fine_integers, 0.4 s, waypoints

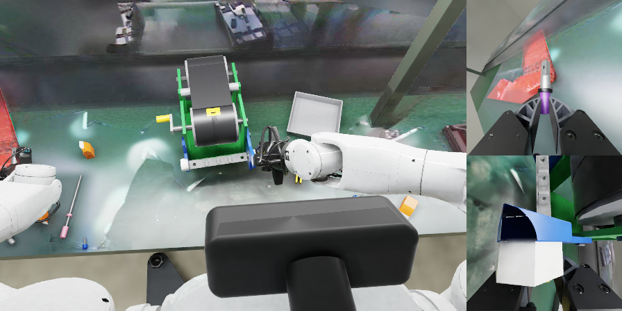R 468 -55 82, 50 42 -76, 81 8 58, 16. L 459 635 64, 49 64 -59, 24 -75 -62, 16. Camera 11 48 872, 50 -3 -87, -5 -100 0
46753,-5506,8249,17705,22011,10280,1600,45873,63484,6370,-23074,-560,-7348,1602

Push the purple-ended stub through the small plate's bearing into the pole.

46752,-5506,8248,17708,22005,10278,0,48504,58694,7238,-20983,4208,-8617,0
